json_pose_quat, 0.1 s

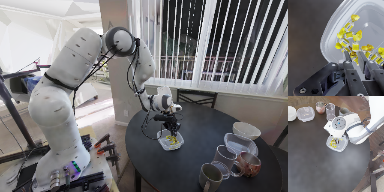R 592 -98 85, 8 -33 -94, -22 92 -34, 19. Camera 71 -507 663, 51 76 -41, 83 -56 -1
{"arm": {"position": [0.592, -0.098, 0.085], "rotation": [0.019, -0.116, 0.978, -0.170], "gripper": 0.019}}

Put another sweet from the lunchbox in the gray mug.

{"arm": {"position": [0.591, -0.102, 0.047], "rotation": [0.008, -0.053, 0.984, -0.172], "gripper": 0.020}}
